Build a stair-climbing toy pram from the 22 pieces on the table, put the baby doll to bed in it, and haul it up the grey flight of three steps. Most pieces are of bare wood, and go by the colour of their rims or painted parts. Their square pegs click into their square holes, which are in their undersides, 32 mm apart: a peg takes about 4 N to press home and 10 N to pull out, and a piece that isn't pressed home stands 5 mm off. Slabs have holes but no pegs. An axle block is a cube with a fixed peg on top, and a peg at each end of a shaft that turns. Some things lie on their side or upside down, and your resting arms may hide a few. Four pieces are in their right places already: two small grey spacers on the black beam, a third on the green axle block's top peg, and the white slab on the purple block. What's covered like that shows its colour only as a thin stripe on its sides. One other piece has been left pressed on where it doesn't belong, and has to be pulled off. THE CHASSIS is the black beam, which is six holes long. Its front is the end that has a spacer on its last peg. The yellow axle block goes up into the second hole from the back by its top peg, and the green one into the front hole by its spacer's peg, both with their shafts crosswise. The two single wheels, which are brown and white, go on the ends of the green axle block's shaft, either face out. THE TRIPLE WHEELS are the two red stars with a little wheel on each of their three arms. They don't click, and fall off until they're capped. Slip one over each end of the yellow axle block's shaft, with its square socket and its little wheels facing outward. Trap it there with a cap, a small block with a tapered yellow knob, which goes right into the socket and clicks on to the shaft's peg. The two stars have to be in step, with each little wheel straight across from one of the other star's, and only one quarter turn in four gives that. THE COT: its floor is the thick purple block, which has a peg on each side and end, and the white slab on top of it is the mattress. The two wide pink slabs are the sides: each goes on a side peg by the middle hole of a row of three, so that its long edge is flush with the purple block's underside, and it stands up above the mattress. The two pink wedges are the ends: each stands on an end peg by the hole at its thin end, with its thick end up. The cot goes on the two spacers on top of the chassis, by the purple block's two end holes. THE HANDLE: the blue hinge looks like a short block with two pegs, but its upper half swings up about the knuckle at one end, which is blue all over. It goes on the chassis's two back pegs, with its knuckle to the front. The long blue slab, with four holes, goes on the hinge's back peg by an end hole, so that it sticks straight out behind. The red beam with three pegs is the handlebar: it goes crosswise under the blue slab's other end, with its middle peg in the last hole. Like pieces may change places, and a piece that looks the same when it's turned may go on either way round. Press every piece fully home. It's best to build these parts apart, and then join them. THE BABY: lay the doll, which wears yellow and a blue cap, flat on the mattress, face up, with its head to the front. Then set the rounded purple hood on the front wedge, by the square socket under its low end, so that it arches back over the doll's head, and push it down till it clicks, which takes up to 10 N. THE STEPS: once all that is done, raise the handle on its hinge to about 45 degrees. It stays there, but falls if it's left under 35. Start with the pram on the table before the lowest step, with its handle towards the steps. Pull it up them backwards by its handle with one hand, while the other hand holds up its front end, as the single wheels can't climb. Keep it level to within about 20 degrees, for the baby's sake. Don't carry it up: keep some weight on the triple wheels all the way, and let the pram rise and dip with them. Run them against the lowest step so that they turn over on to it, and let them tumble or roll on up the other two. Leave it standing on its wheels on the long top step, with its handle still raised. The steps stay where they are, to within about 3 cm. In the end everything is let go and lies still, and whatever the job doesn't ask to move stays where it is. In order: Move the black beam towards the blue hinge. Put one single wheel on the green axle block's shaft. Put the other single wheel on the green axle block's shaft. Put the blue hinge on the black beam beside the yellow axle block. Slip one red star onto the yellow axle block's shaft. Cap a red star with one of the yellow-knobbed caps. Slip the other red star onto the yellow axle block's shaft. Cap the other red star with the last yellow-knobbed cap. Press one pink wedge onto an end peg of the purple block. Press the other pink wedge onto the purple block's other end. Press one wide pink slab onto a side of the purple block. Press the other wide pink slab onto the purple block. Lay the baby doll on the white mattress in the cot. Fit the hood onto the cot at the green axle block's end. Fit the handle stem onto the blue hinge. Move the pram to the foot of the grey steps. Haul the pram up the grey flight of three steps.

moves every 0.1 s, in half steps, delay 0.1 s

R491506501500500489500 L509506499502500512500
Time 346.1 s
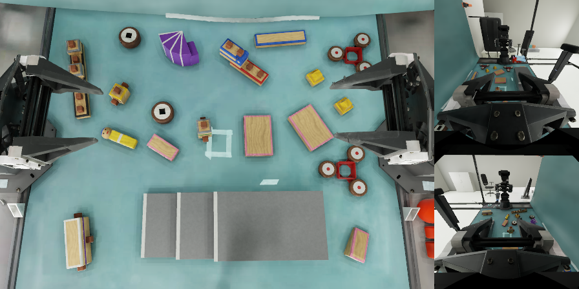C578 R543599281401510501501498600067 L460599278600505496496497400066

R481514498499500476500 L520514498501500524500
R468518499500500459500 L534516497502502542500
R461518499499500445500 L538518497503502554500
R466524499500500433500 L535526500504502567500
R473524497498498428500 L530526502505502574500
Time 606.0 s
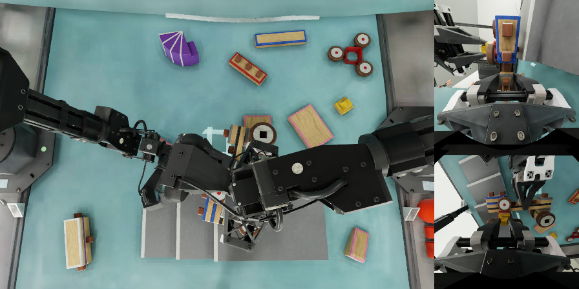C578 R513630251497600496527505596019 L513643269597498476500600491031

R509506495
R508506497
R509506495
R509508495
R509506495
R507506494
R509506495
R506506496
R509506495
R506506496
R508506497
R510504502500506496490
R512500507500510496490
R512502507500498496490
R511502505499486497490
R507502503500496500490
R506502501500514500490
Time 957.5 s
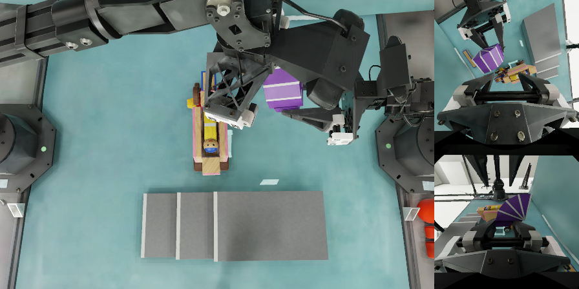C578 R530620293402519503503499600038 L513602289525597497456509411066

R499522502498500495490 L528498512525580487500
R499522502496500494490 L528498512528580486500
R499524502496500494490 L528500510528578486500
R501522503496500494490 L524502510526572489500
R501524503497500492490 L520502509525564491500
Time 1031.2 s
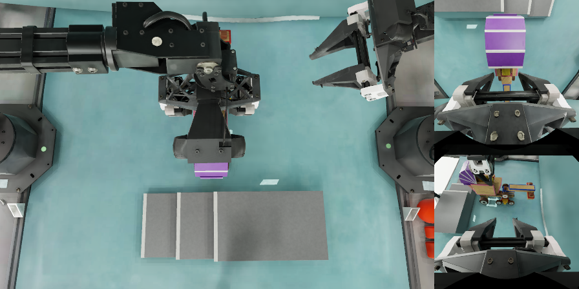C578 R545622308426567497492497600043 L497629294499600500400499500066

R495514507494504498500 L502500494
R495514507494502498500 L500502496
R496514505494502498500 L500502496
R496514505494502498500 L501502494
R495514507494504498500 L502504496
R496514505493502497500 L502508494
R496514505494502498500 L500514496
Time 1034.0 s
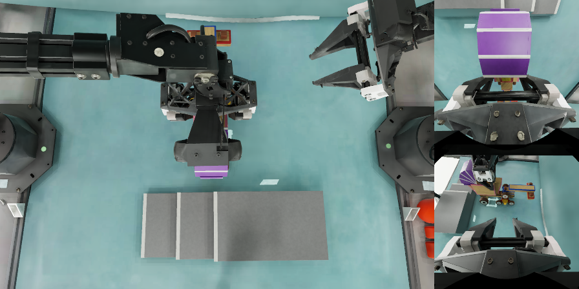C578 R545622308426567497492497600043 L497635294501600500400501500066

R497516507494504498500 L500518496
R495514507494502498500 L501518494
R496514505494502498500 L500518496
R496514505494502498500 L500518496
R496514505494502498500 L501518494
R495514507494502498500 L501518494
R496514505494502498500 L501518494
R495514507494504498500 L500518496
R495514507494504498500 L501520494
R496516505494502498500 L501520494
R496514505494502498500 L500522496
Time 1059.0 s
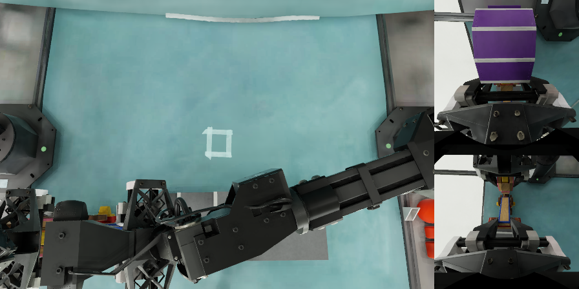C578 R466619236447584496494501600030 L431638239500600501499499600063

R492508494 L507504509
R492510494 L507504509
R492508494 L507504509
R493508495 L507504509
R493508495 L507504509
R493508495 L507504509
R493508495 L507504509
R493508495 L507504509
R492510494 L507504509
R493508495 L507504509
R491506496 L507504509
R487504495 L507504509
R485502494 L507504509
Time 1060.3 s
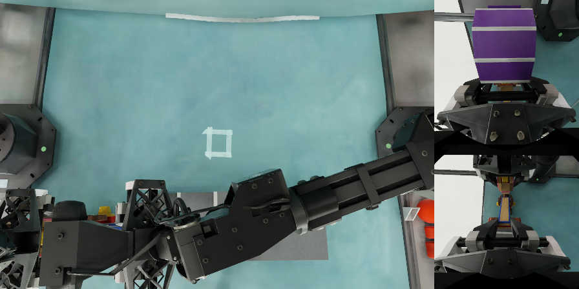C578 R466619236447585496494501600030 L431638239500600501499499600063

R483500493 L507504509
R484500496 L509504510
R484500496 L509504510
R486504496 L509504510
R488502497 L507504509
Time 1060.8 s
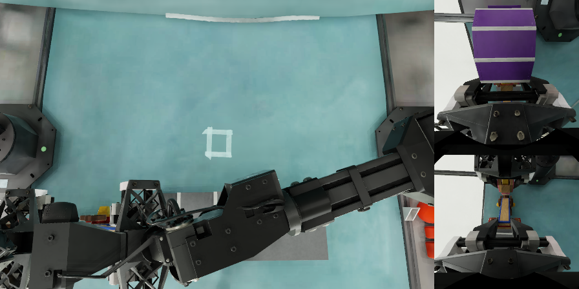C578 R465618236447585496494500600031 L431638239499600501499499600063

R490504493 L509504510
R492504494 L509504508
R491506496 L509504510
R491506496 L509504510
R491506496 L509504510
R491506496 L509504508
R491506496 L509504510
R491506496 L511504509
R491508496 L509504508
R492508494 L509504510
R491506496 L509504510
R491506496 L509504508503498499514
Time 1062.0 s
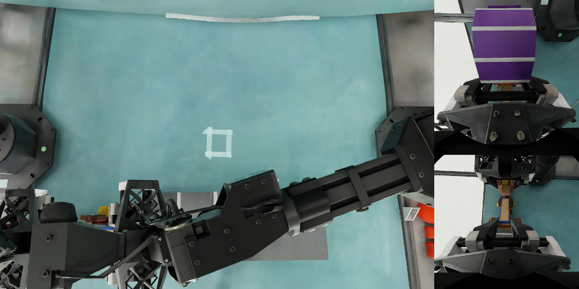C578 R464618236447585496494501600031 L431638239499600501499499600063

R491504496 L509504510503498499505
R491506496 L509504508
R495506496 L505504509
R495504496 L504502506
R495502496 L504500506
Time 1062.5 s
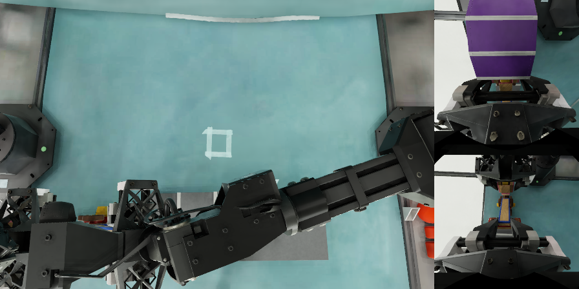C578 R464618236446584496494501600031 L432638239500600501499499600067

R495502496 L504502506
R495504496 L504502506
R495502496 L504502506
R497504497 L502502505
R497504497 L504500506
R498504495 L504500506
R497502497 L504502506
R498500495 L504500506
R498502495 L504502506
R498502495 L504500506
R498502495 L505500504
R497502497 L503502508
R497502497 L504500506
R498504495 L504502506
R499502497 L504502506
R498502495 L504500506
R500502496 L504500506
R498502495 L497492503
R500504496 L492482503501498503500
R500502496 L484476502
R501502492 L482470497
R504500491 L476472496
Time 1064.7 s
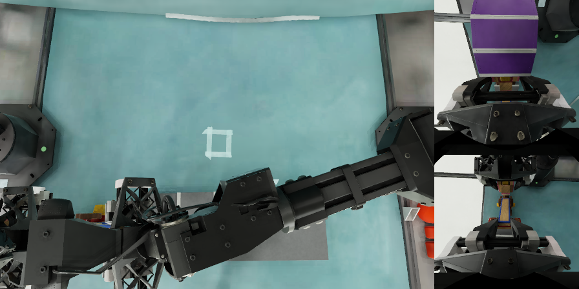C578 R463618237446584496494500600031 L430637240499600502497497600067

R505502489 L468476497499502497500
R505502489 L467480497500502496500
R505502489 L464484498501502494500
R504502491 L465490496499502487500
R505504489 L465494496499502482500
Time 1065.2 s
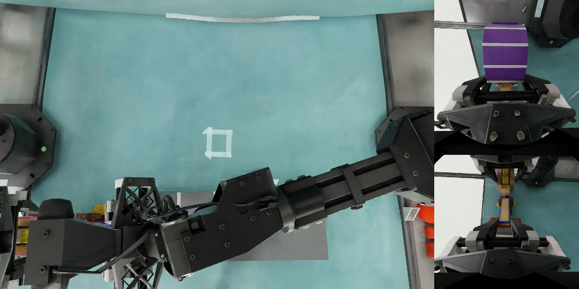C578 R463618237446584496493500600031 L423632240504600503496497600067

R504502491 L465496496499502478500
R505504489 L467498497499502476500
R504502491 L469500496500504474500
R505500489 L473502497501504472500
R504502491 L475502498499504471500
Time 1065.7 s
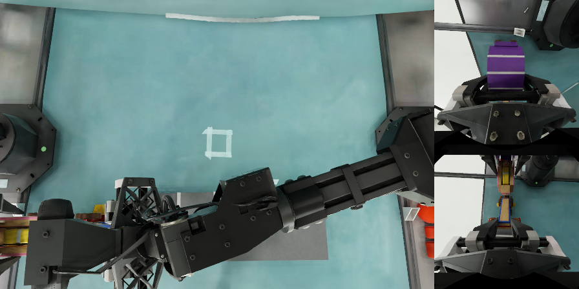C578 R463618237446584496493500600031 L417632239520598503495497600067

R504500491 L478504501502504470500
R505502489 L480506500504504471500
R505502489 L485508500504504469500
R504502491 L489508500504504471500
R504502491 L491510501504504471500
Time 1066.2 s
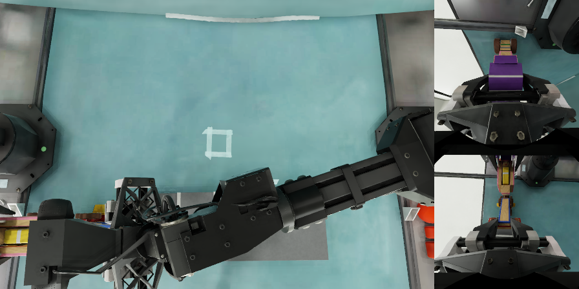C578 R463618237446584496493500600031 L413633239543590504495498600067

R505500489 L493510501503502473500
R504502491 L494508499505504474500
R505500489 L496506500503504477500
R504502491 L496506500502502479500
R504500491 L498506499503502482500
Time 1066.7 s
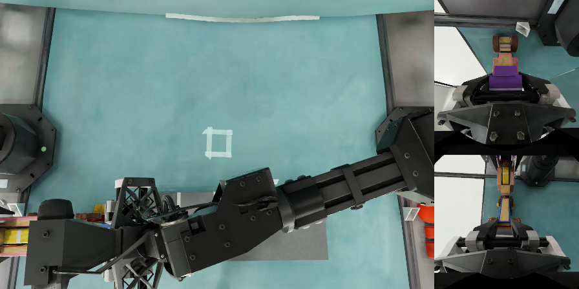C578 R463618237446584496493500600031 L412634239558582504495498600067

R504502491 L498506499503502484500
R505500489 L500504500502502490500
R504502491 L499504502
R504502491 L498504504
R504500491 L498504504
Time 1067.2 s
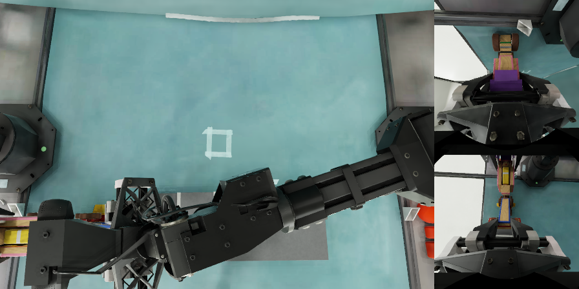C578 R463618237446584496493500600031 L412635239564577504496498600067

R505498489
R504502491 L499504502
R503502493 L499504502
R503502493 L500502504
R504502491
R503504493 L499504502
R503502493
R504502491 L499502502
R504502491 L499502502
R502502494 L499502502
R503502493 L499502502
R503502493 L496500500
R503502493 L491498496499500502500
R503502493 L489498495
R503502493 L489498495
R503502493 L492496494500500500460
R503502493 L492496494500500500460
R503500493 L493496495500500500460
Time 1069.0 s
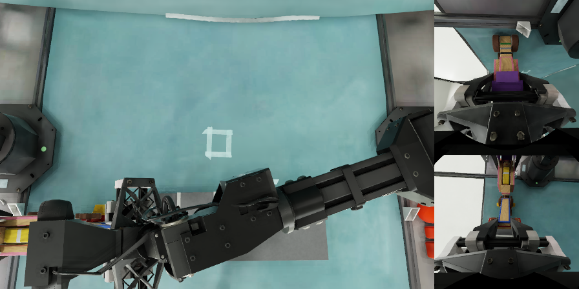C578 R463618237446584496493500600031 L411635239564576505496497600063

R503502493 L495496496498500499460
R503502493 L495496496499500502460
R502502494 L495496496
R503502493 L495496496
R503502493 L495496496
R504500491 L495496496
R504500491 L496496494
R504502491 L495496496
R503502493 L495496496
R504502491 L495496496
R503500493 L495496496
R504498491 L495496496
R502500494 L495496496
R503498493 L497496497
